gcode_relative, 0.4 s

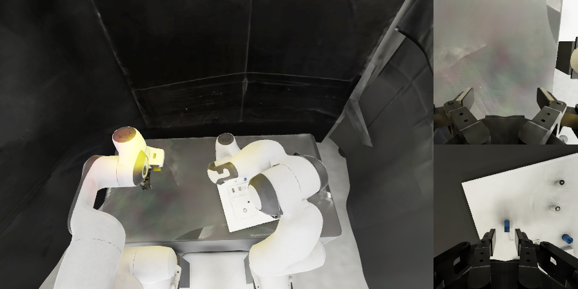R 448 -75 65, 0 0 -100, -4 -100 0, 28. L 331 248 311, 1 2 -100, -100 3 -1, 85. Camera -85 -27 1222, 52 -1 -85, -5 -100 -2

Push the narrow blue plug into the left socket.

T1 G91 G1 X0.3 Y-0.1 Z0.2 A0.0 B0.0 C0.0 S28.1
